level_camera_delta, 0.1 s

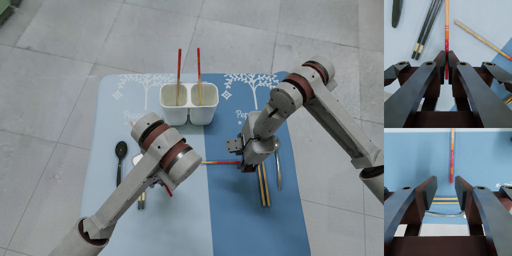R 144 646 193, 0 100 1, -4 -1 100, 29. L -53 647 139, -1 100 -1, 86 1 51, 4. Camera 718, 3 92 40, 100 -3 0

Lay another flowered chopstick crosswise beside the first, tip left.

R563491484500501500501 L557502516500463498496
